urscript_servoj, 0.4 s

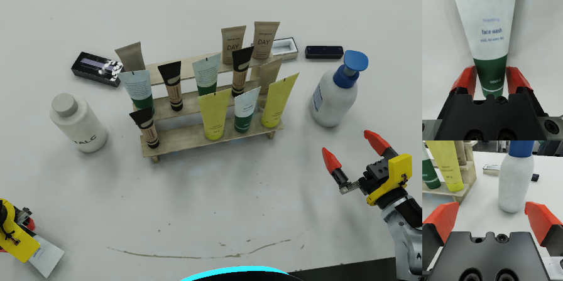R joints 11 -32 -24 -15 36 18 29, 293 -261 89, 95 27 -18, 27 -96 -1, 87. L joints -47 81 -42 43 16 -66 -83, 210 355 25, -11 6 -99, -74 66 12, 37. Camera 83 20 639, 41 -5 -91, -12 -99 0
servoj([0.1893, -0.5625, -0.4119, -0.2638, 0.6283, 0.3076, 0.5137]) # right
rq_move(0) # right
servoj([-0.8272, 1.4085, -0.7262, 0.7558, 0.2716, -1.1580, -1.4414]) # left
rq_move(146) # left

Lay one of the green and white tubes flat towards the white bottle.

servoj([-0.8160, 1.4100, -0.7254, 0.7824, 0.3054, -1.1421, -1.4109]) # left
rq_move(103) # left
